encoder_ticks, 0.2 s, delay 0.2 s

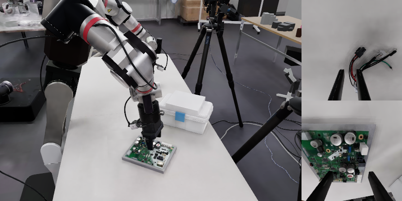R joints -64 -59 97 -100 142 -51 29, 274 -249 49, 14 -10 -98, 55 83 0, 81. L joints -60 53 -83 -45 100 48 89, 335 408 43, -9 1 -100, -1 -100 0, 24. Camera 124 -1061 749, 14 85 -51, 99 -16 0
1324,1381,3151,907,3660,1466,2373,81,1360,2656,1104,1530,3184,2597,3064,24

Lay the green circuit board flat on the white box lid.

1329,1391,3152,923,3662,1473,2372,80,1366,2642,1108,1554,3190,2595,3078,24
